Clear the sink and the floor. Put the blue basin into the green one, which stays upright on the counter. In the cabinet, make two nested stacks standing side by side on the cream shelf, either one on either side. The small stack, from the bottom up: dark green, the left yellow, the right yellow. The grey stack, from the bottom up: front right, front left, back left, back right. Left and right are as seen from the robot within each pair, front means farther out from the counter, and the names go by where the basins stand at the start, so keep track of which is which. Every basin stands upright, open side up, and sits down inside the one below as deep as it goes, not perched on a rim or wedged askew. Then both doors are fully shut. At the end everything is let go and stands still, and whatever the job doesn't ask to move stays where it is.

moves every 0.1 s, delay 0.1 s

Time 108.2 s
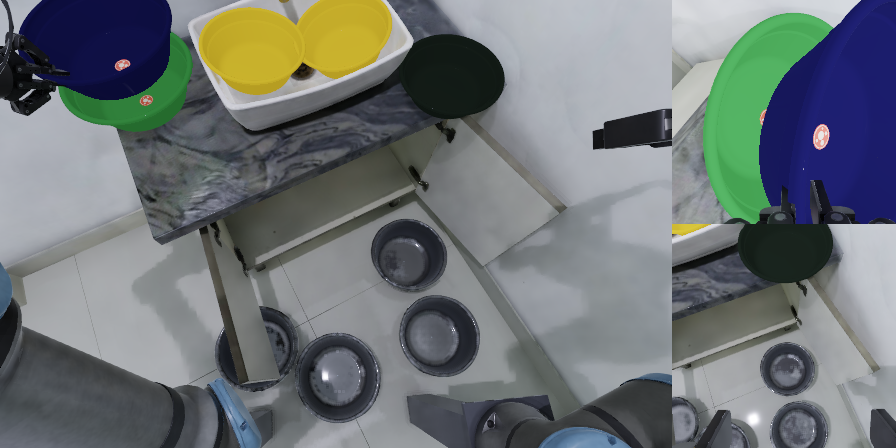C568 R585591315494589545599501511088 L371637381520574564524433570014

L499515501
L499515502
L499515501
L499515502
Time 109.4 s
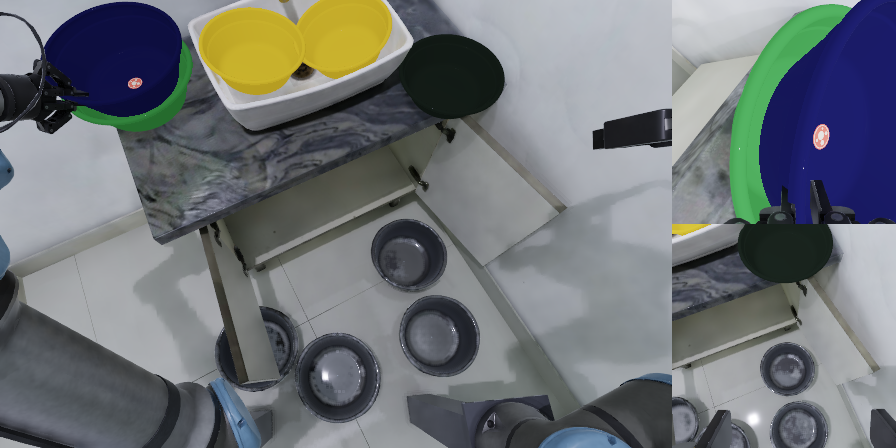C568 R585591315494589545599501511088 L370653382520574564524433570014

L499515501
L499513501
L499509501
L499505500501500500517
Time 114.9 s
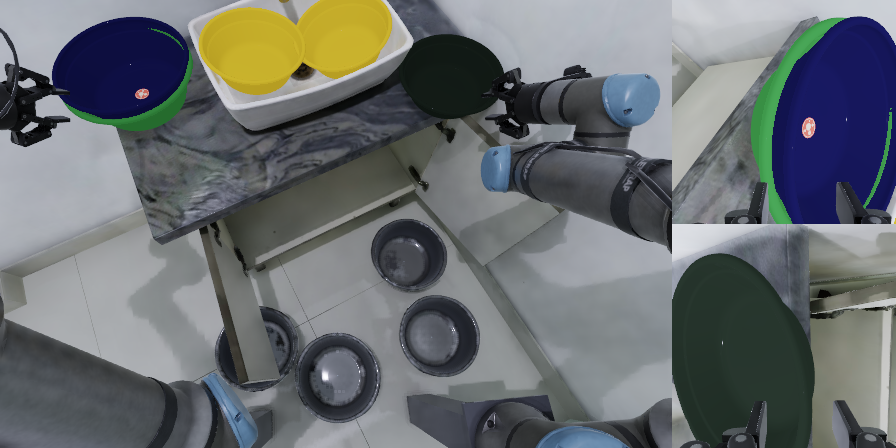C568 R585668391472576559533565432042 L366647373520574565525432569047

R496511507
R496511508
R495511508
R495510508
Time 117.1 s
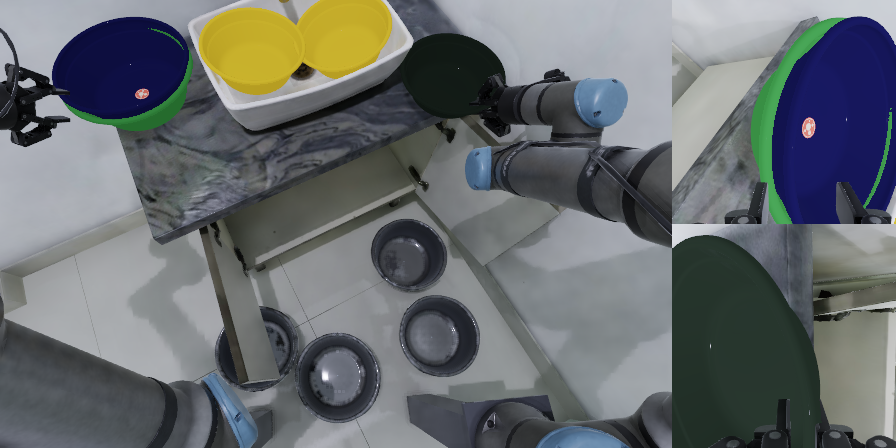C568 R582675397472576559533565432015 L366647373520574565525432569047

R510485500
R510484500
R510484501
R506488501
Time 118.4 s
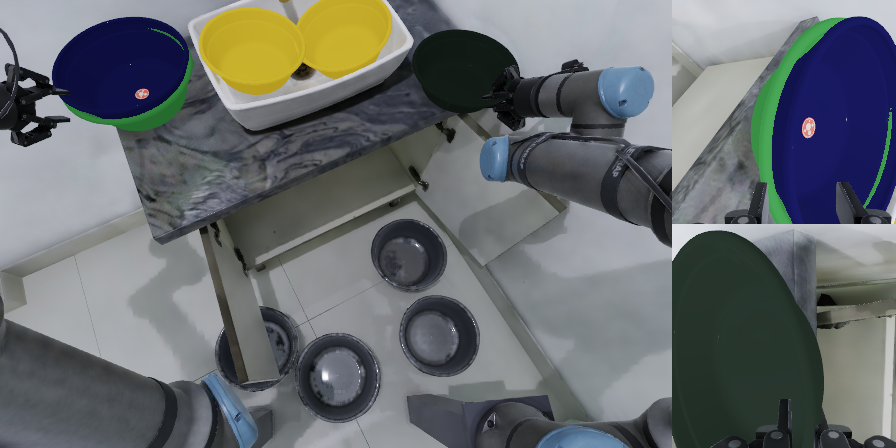C568 R587669397472576559533565432014 L366647373520574565525432569047

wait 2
R504499491501498501490
R514498469505493503490
R524495440510488504490
R527491420514484505490
R521487419515485504490
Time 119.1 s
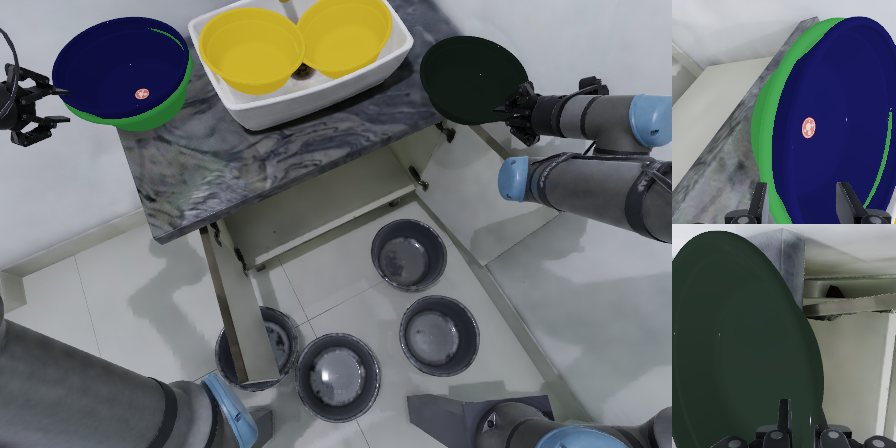C568 R593668383463569562537572441014 L366647373520574565525432569047

R513489441511489503490
R505494472505496501490
R501499493
hold
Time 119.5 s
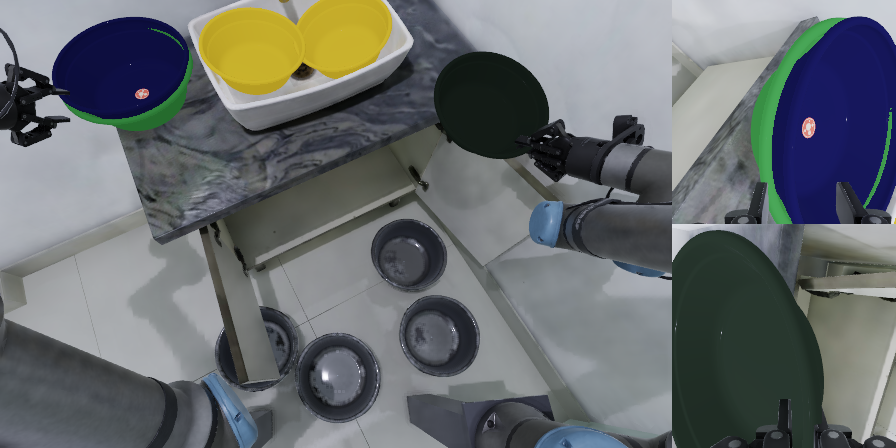C568 R597664364453560565541580455014 L366647373520574565525432569047

hold
hold
R498516492498498500490
R493551472494493500490
R486589445490488501490
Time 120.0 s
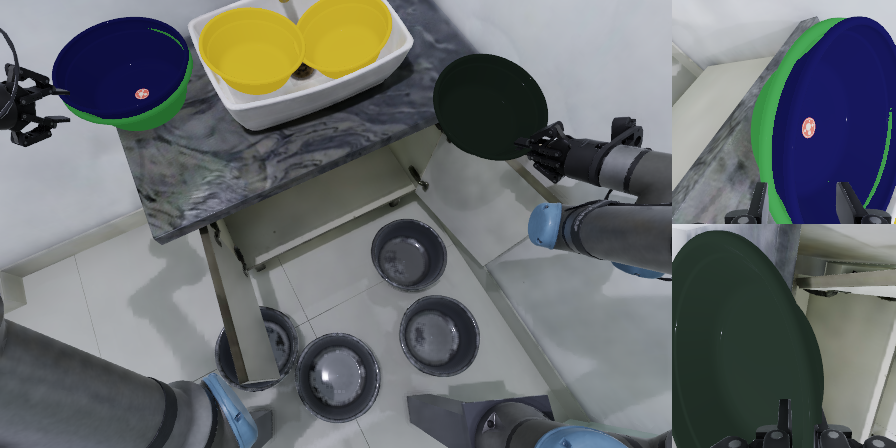C568 R597668362453561563541579455014 L366647373520574565525432569047

R481605424488485503490
R480592421489486505490
R485559440492490505490
R493527470496495502490
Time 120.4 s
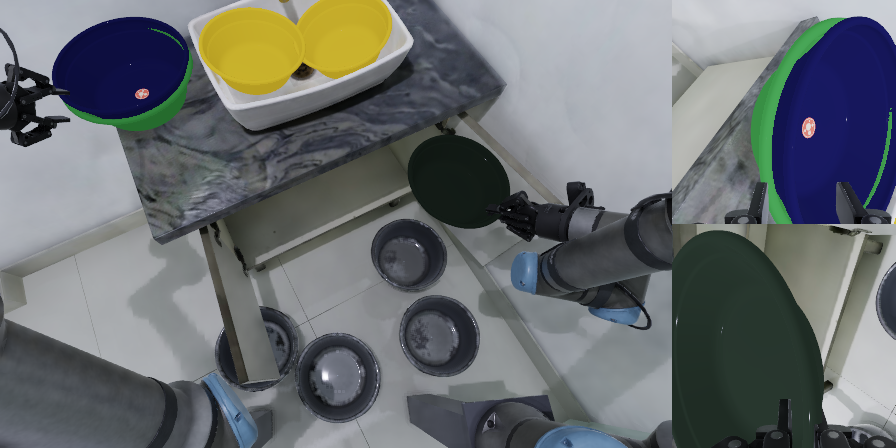C568 R590701337441566546546574452014 L366647373520574565525432569047

R498507492
hold
hold
hold
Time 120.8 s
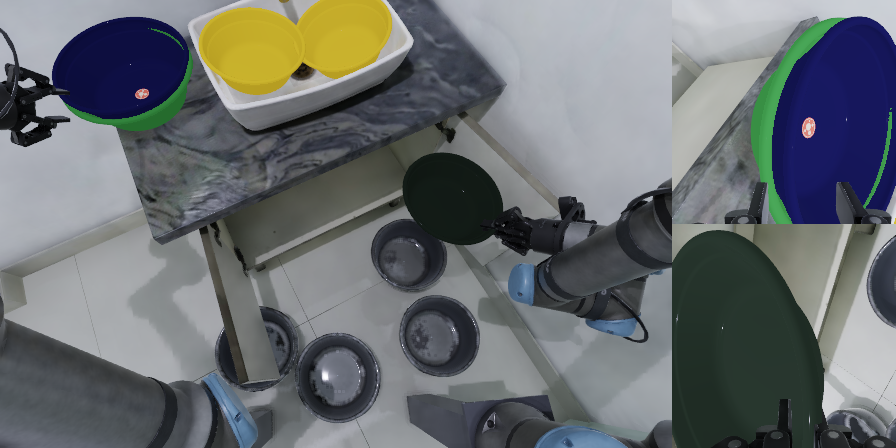C568 R589705333439567543547574452014 L366647373520574565525432569047

hold
R499502503
R497509512
R492519526498500498490
R486530539497499497490
R478539550497499496490
R470548559497499495490
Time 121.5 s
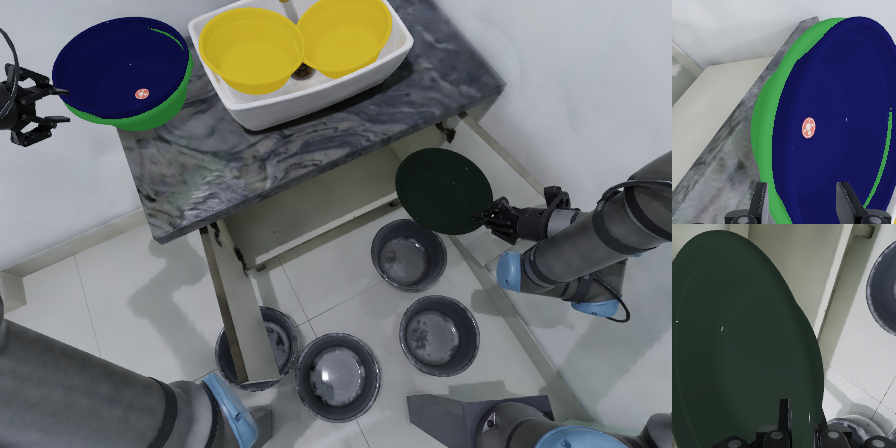C568 R586712343440569541549572451014 L366647373520574565525432569047

R460556566497499495490
R449563570497499494490
R438570569498500494490
R427574566499500494490
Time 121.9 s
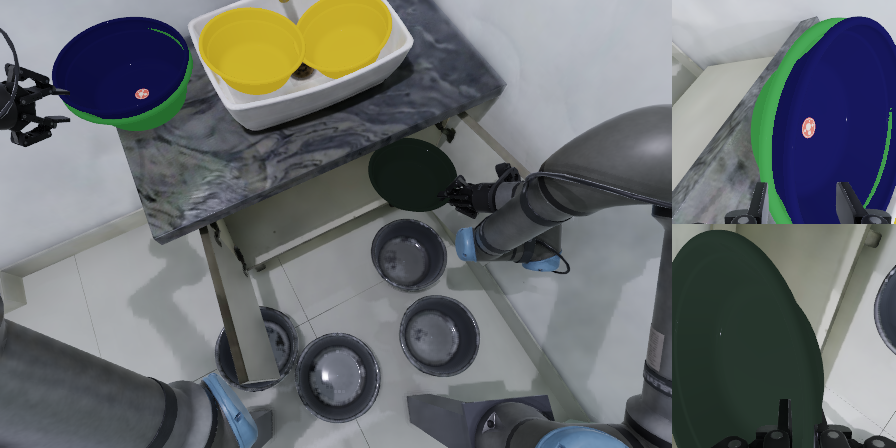C568 R570733368445574538555566449014 L366647373520574565525432569047

R417577559500501495490
R409579551501501495490
R402579540501501496490
R399577529502501497490
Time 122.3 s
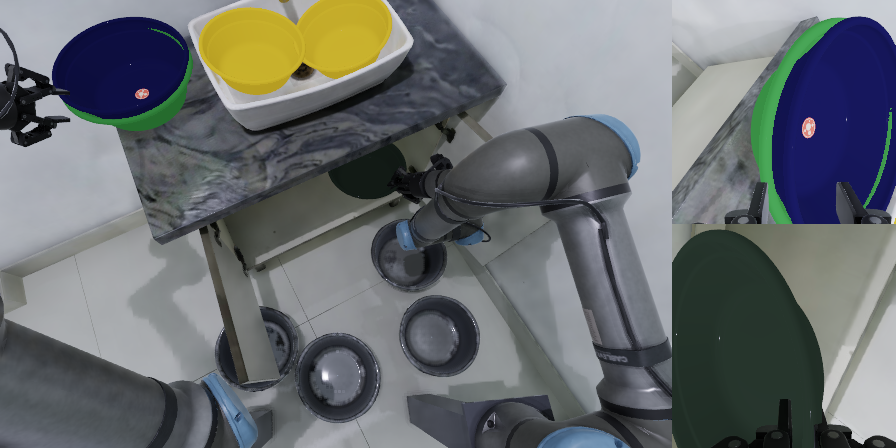C568 R543757387450578539558563449014 L366647373520574565525432569047

R399575517502502498490
R402572505503503498490
R407566495503502499490
R414559486503502500490
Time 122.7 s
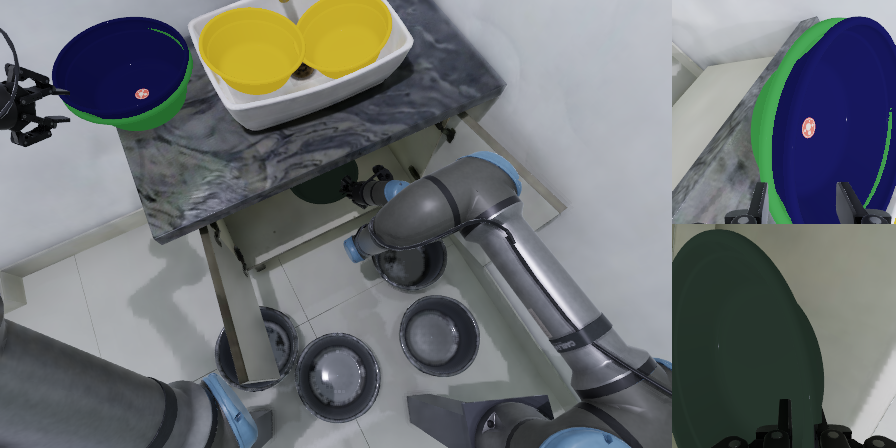C568 R502787396454577543559563450014 L366647373520574565525432569047

R423553480503502502490
R434546476503502502490
R446538475502502502490
R458530477502501501490
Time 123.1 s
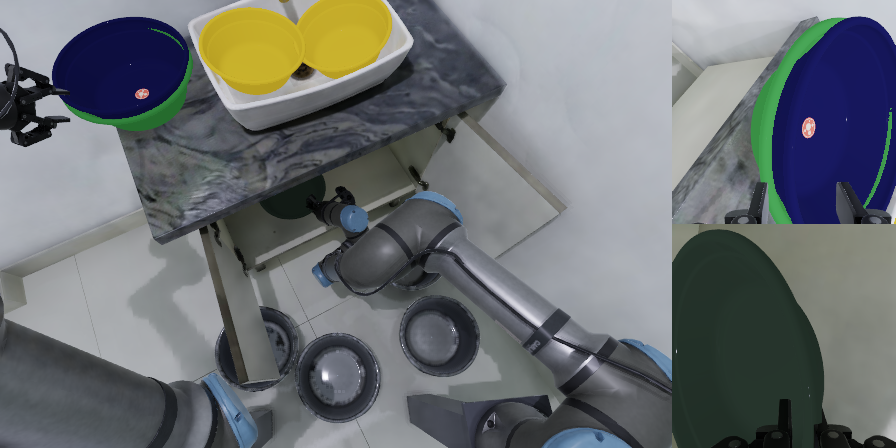C568 R474806389453575547556566451014 L366647373520574565525432569047

R470522482
R482514488501500501490
R493507495
R499503498
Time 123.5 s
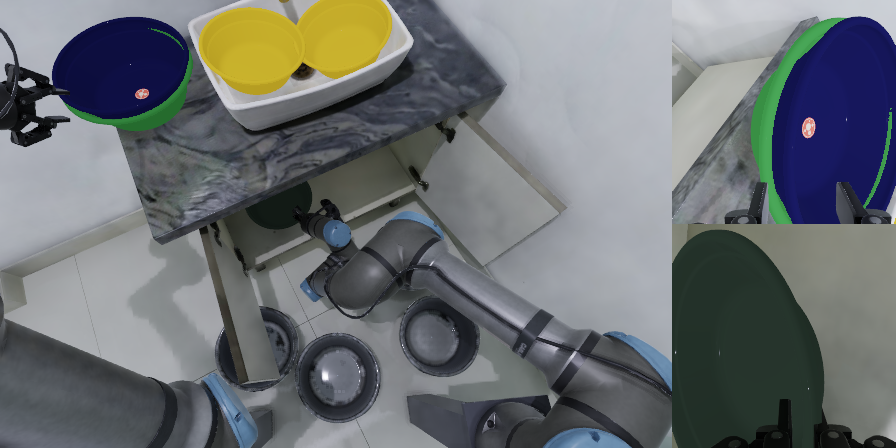C568 R463812383453573549555568452014 L366647373520574565525432569047

hold
R501502499
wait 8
R500503500
R500507500
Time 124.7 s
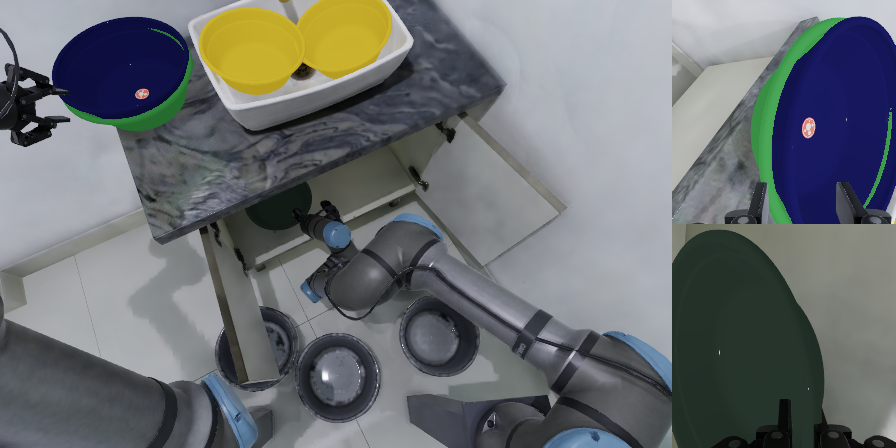C568 R463813383452573549555568452014 L366647373520574565525432569047

R500511500
R500511500
R501511500
R501510500501500500490
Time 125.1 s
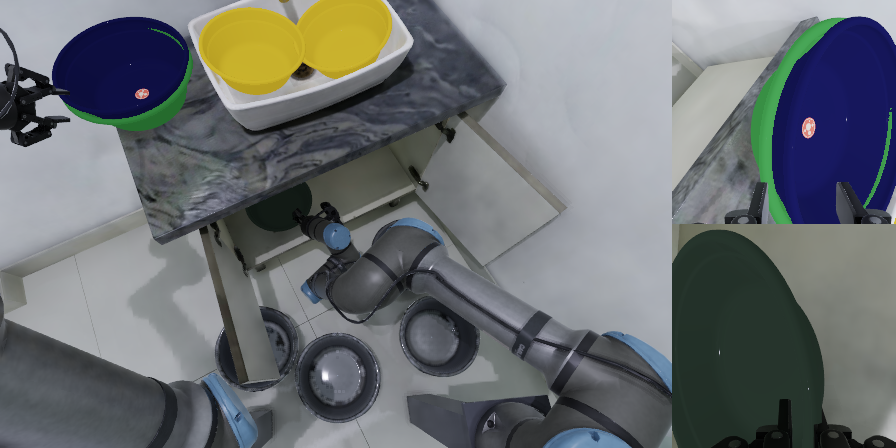C568 R463816383452573549555568452014 L366647373520574565525432569047

R500509500
R500508500
R500504499500499500517
R501501498500499500517
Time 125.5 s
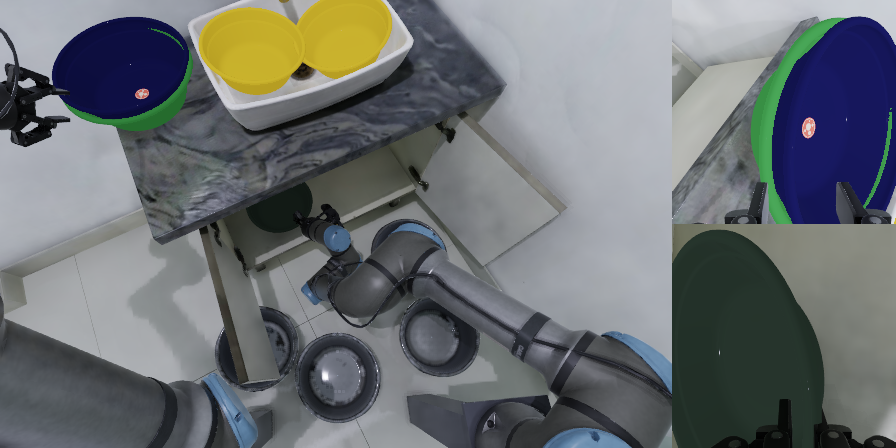C568 R463820383452573550555569452014 L366647373520574565525432569047

R502497498500499500517
R501494499501500500509
R501492499501500501507
R501492498500500500508
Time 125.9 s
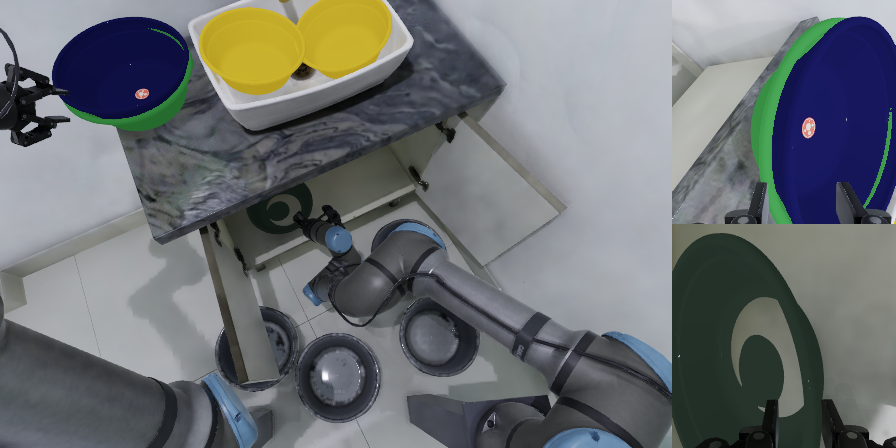C568 R464820382452573550555569453031 L366647373520574565525432569047

R501492498500500500507
R501492499
R503491497501500501510
R504488495500500501510
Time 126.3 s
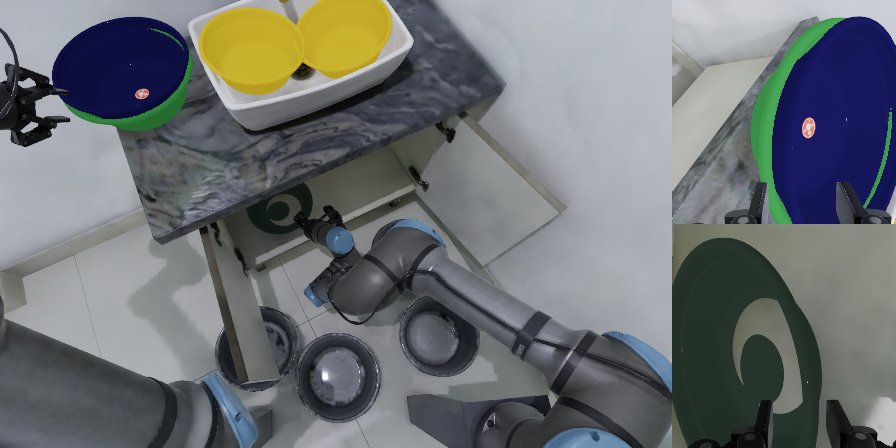C568 R465818381452573550555569452038 L366647373520574565525432569047

R505486494500500501510
R505485494
R505486494
R505486494
